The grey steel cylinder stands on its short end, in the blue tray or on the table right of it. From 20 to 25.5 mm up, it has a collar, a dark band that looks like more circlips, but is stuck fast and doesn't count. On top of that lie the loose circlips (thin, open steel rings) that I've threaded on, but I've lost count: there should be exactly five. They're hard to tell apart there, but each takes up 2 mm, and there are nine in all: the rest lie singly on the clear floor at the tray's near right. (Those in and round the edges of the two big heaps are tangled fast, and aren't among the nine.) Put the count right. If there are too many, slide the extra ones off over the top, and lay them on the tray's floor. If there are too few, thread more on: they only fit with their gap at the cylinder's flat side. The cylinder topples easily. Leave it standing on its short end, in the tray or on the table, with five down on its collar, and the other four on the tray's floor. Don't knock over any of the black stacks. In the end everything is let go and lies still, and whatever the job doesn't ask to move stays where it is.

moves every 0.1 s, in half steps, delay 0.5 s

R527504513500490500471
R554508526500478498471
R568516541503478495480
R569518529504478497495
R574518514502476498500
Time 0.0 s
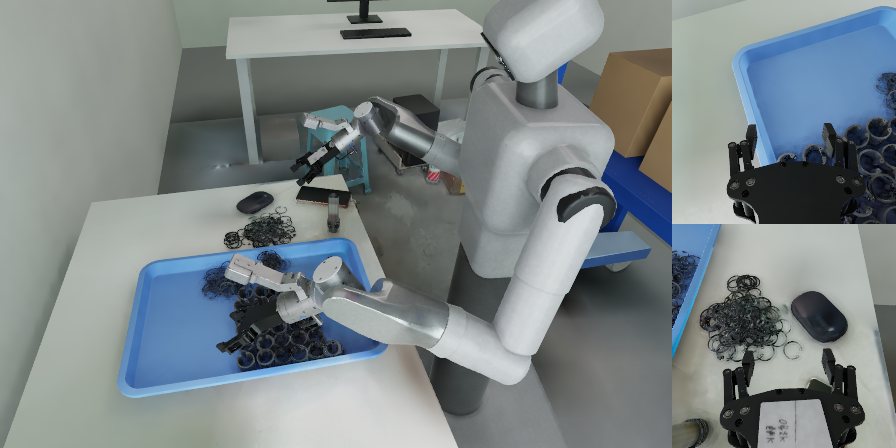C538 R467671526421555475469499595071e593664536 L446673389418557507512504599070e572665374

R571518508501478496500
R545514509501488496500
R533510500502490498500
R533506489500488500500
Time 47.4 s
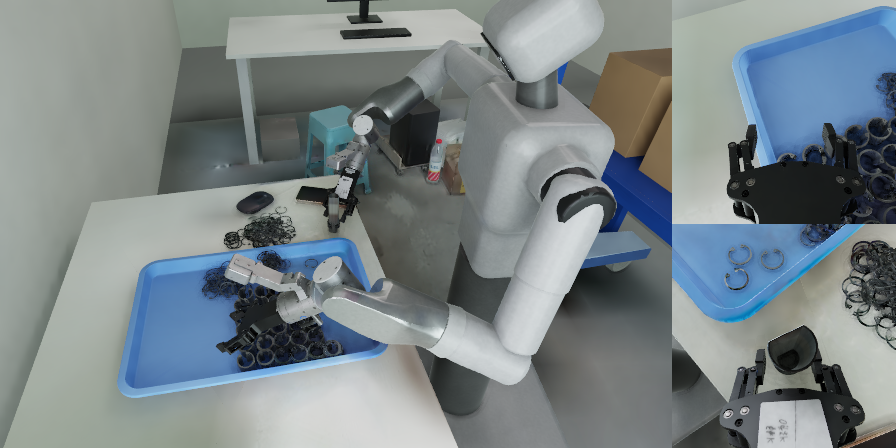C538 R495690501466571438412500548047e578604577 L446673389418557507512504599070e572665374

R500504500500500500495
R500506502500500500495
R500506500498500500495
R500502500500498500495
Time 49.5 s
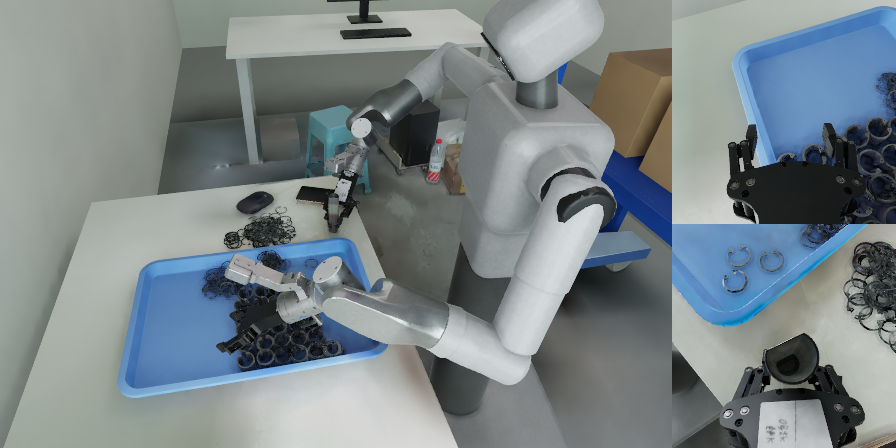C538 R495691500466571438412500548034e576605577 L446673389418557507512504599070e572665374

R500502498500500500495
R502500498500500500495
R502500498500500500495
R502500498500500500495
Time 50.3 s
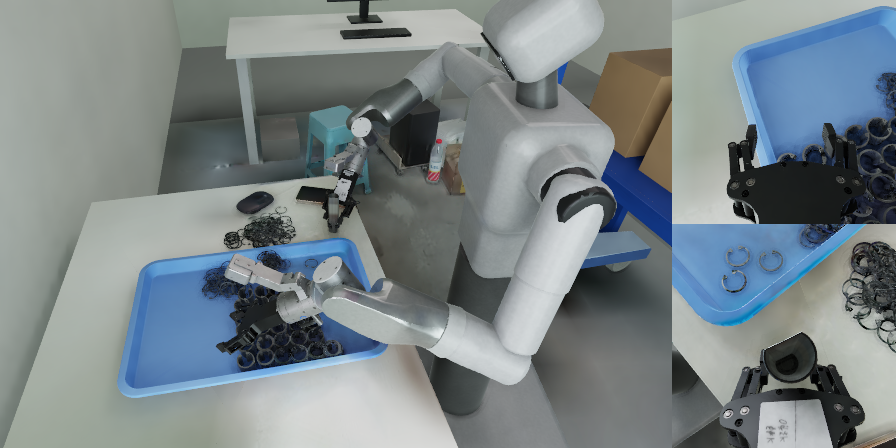C538 R494691500466571438412500548038e576605577 L446673389418557507512504599070e572665374

R500500500500500500495
hold
hold
R500500500500500500508
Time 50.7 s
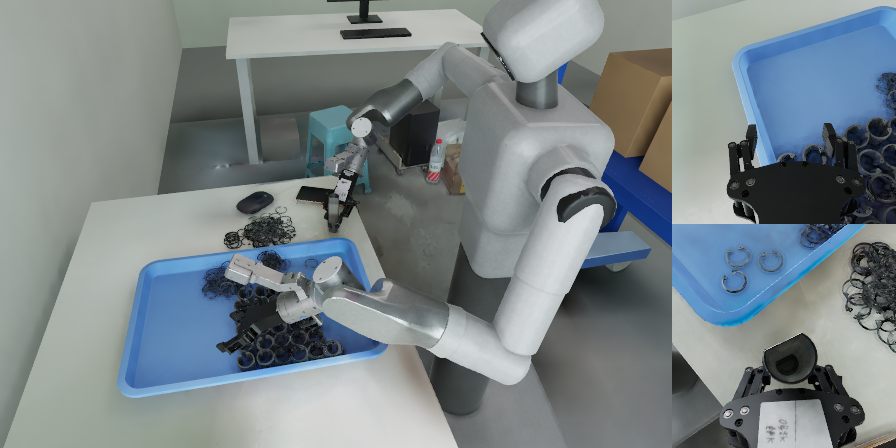C538 R494691500466571438412500548032e576605577 L446673389418557507512504599070e572665374

hold
hold
hold
R500498500500500500514
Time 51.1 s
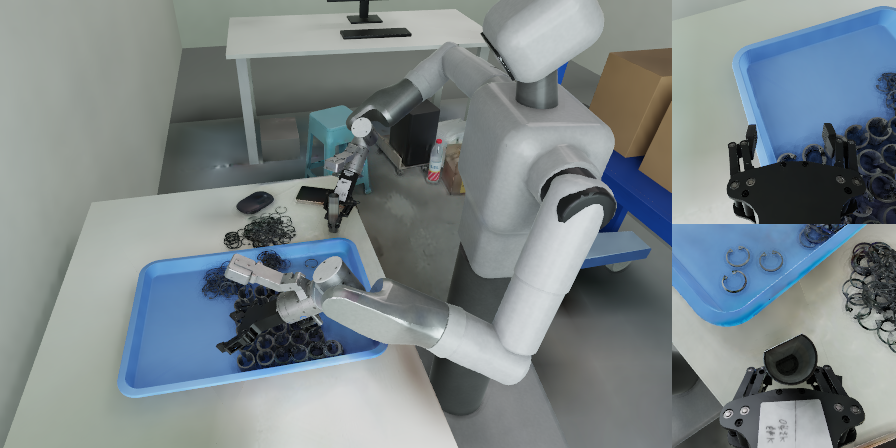C538 R494691500466571438412500548030e576605577 L446673389418557507512504599070e572665374

R500496500500500500512
R500498500500500500508
R500502500
R500502500500500500495
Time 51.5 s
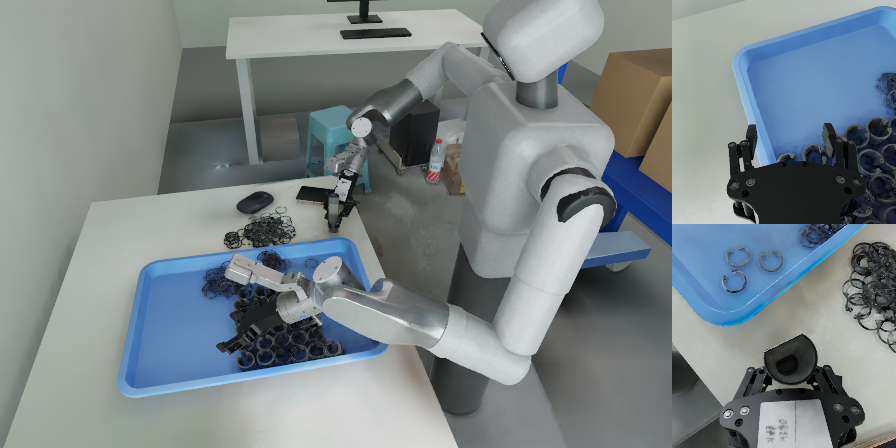C538 R494691500466571438412500548030e576605577 L446673389418557507512504599070e572665374

R498500500500500500495
R498500500500500500495
R498500500500500500495
R498498498500500500495
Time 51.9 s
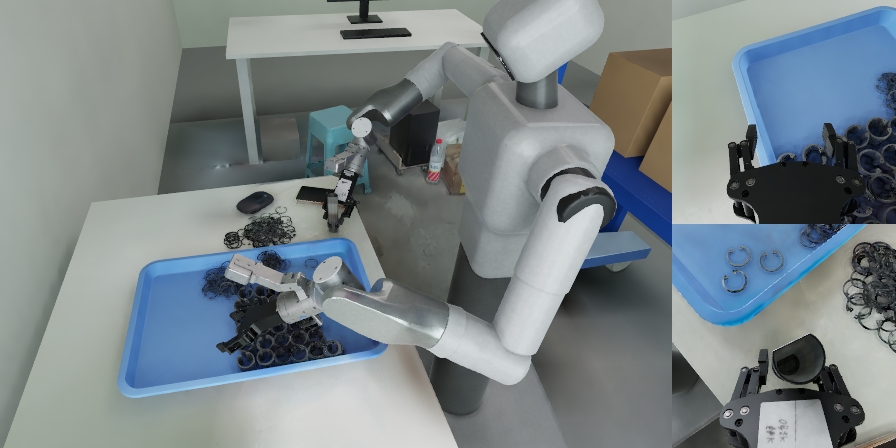C538 R495691500466571438412500548041e576605577 L446673389418557507512504599070e572665374

R500498498500500500495
R500498500500500500495
R498498500498500500495
R498498500500500500508
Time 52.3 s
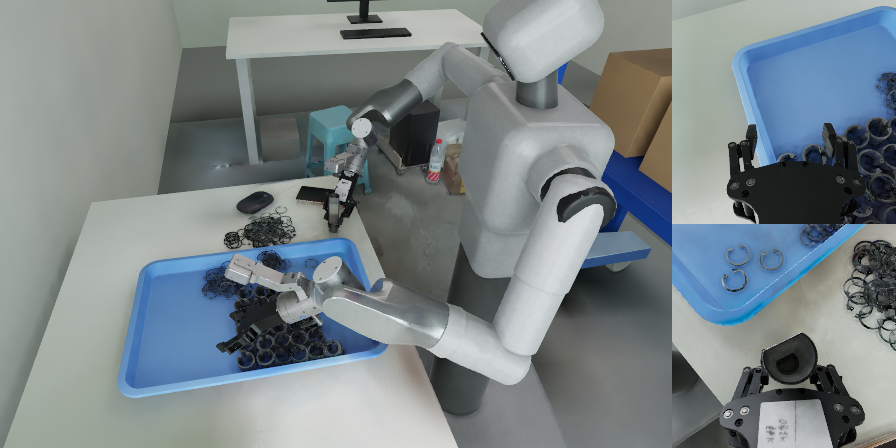C538 R495691500466571438412500548036e576605577 L446673389418557507512504599070e572665374

hold
hold
hold
hold
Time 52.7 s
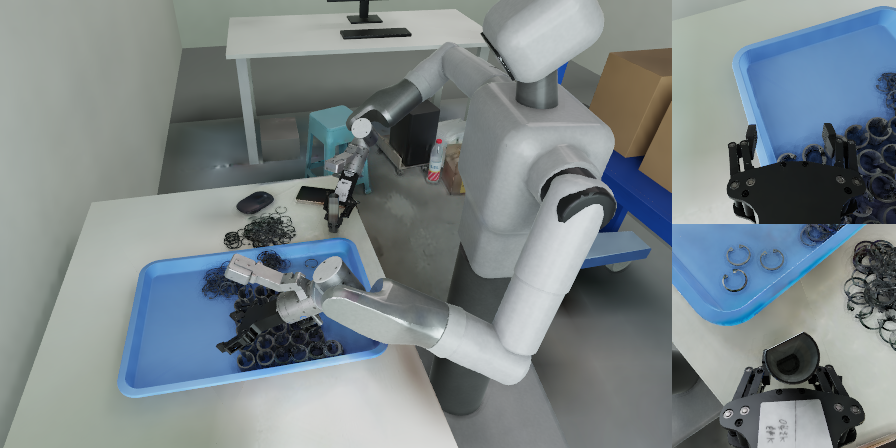C538 R495691500466571438412500548034e576605577 L446673389418557507512504599070e572665374

R500492500
R500484500
R500452500
R500424500
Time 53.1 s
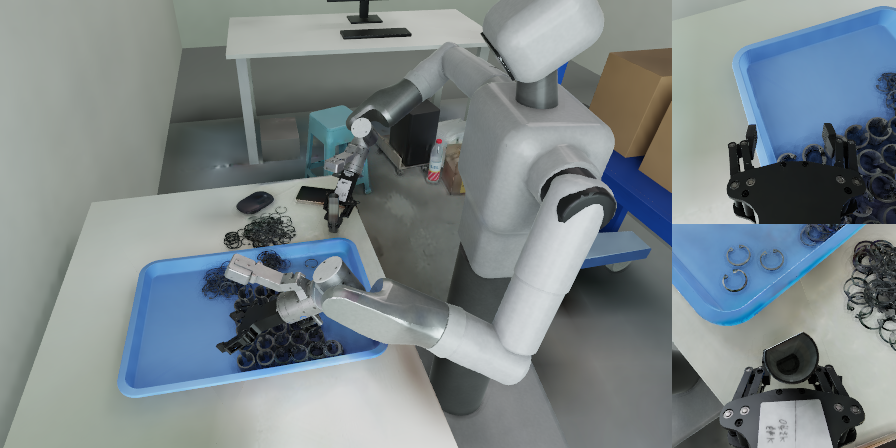C538 R495691500467571438412500548034e576605577 L446673389418557507512504599070e572665374

R496408501
R496410501
R498446500
R498480500
hold
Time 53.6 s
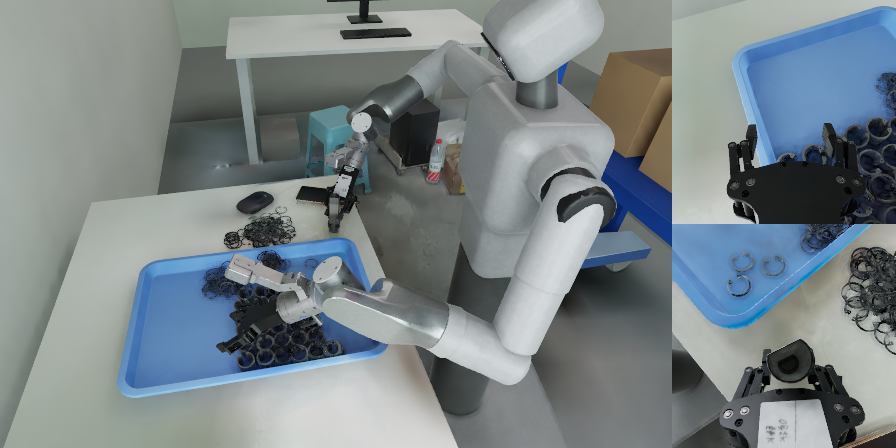C538 R495685500467571438412501548034e578603577 L446673389418557507512504599070e572665374

hold
R502482500
R502462500
R498454500
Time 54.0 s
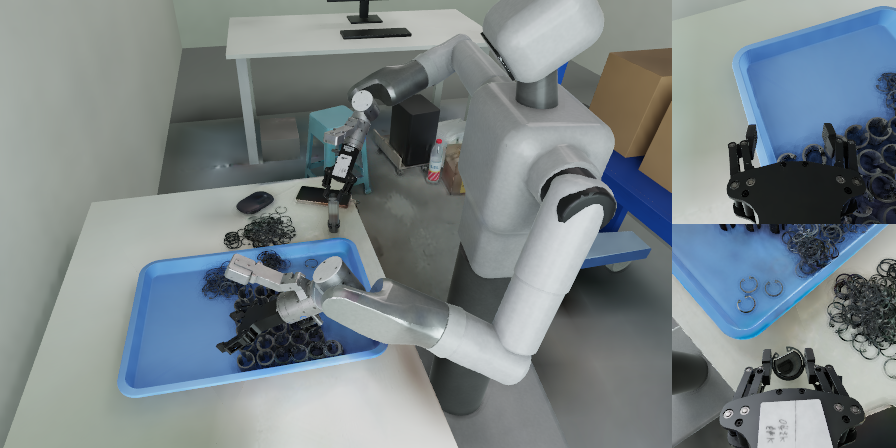C538 R494671500466571438412500548034e582599578 L446673389418557507512504599070e572665374

R498460500
R492484471
R484502442
R488510429
R486520431
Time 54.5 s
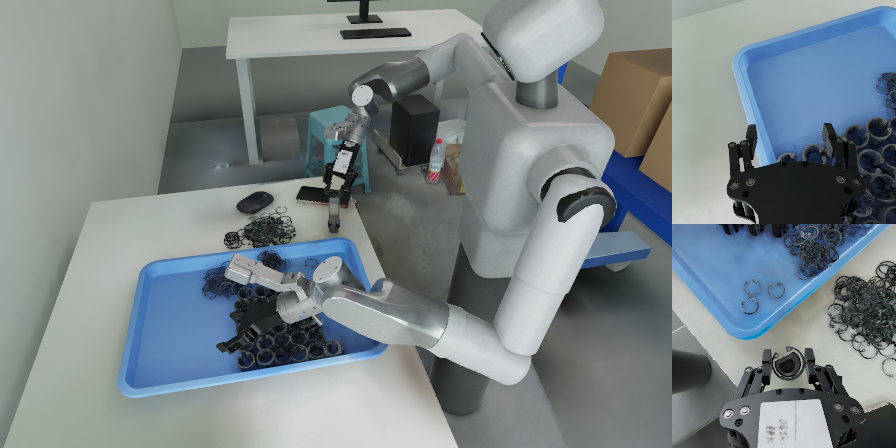C538 R495668500467571438412501548034e583599578 L446673389418557507512504599070e572665374

R487528433
R489534435
R489538437
R489542437
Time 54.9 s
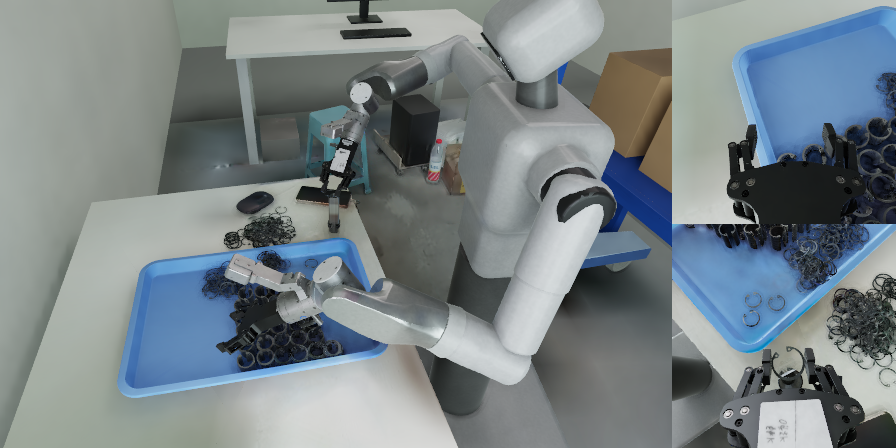C538 R493664495466571439413500549034e581600578 L446673389418557507512504599070e572665374

R492540440
R490542441e456550472
R488546439e457554468
R490544441
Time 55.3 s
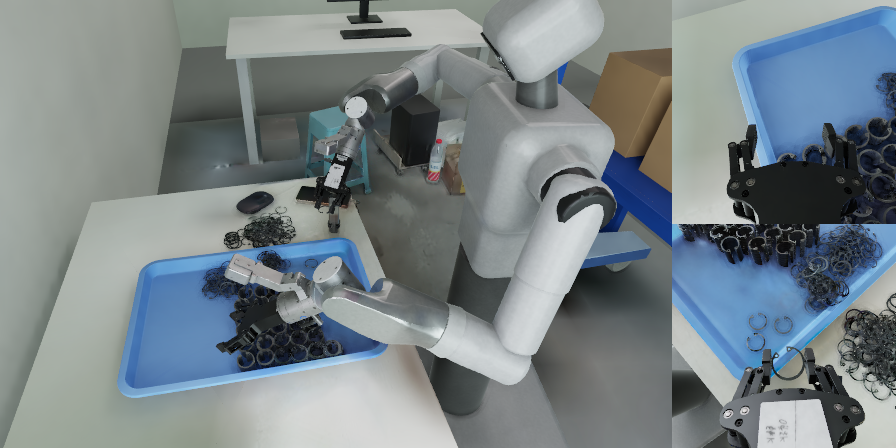C538 R489669481465571438412499548034e568607575 L446673389418557507512504599070e572665374

R489544443
R489548445
R491550445500498500500
R493546455
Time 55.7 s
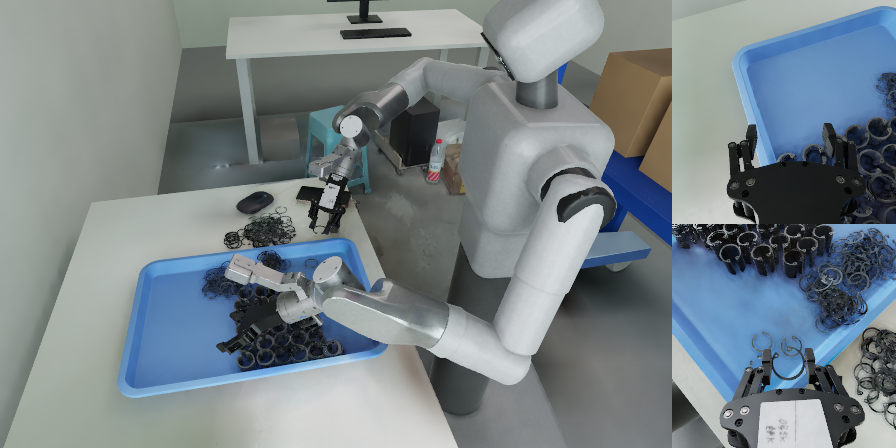C538 R486676471466571439412499548034e559613571 L446673389418557507512504599070e572665374

R495542466
R497536474
R498530480
R499524484
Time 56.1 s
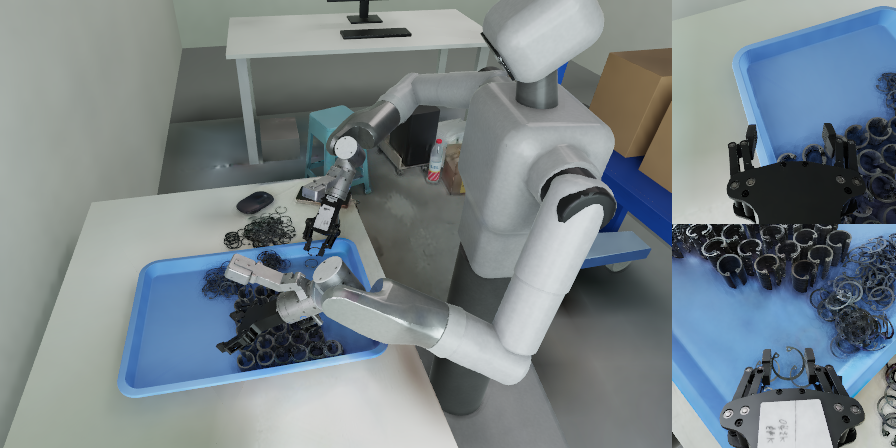C538 R483685458466571438412500548034e551623563 L446673389418557507512504599070e572665374

R498520488
R498516488
R500512492e502516491
R501512496e505514495
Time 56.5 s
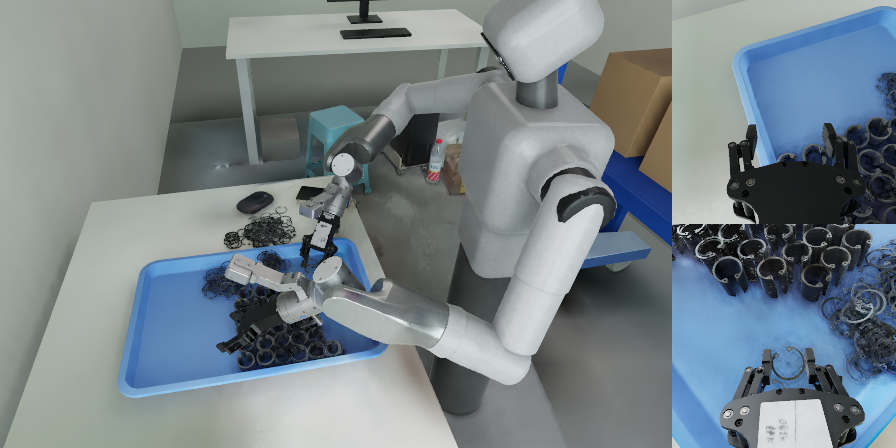C538 R482693451466571438412500548034e546627557 L446673389418557507512504599070e572665374

R502514498
R500514500
R502514500
R504510499
